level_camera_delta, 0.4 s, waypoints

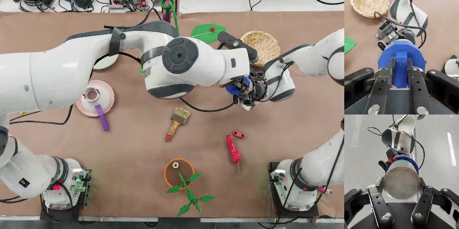R 250 677 361, -57 -78 -27, -1 33 -94, 65. L 200 606 342, 56 77 31, 66 -18 -73, 15. Camera 1053, -1 94 35, 100 1 0

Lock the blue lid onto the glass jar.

R500500500500500500460 L510510503498498500485
